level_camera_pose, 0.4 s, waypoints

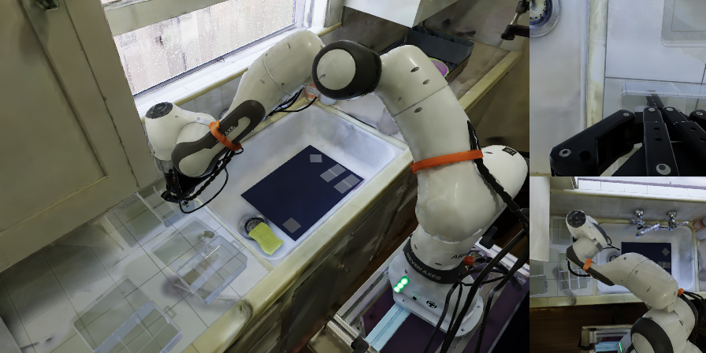R -248 821 667, 2 100 -2, -67 -1 -75, 0. Camera 868, 0 73 69, 100 0 0
R438705417502600498433499425000

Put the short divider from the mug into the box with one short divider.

R440705416500600500432500426000
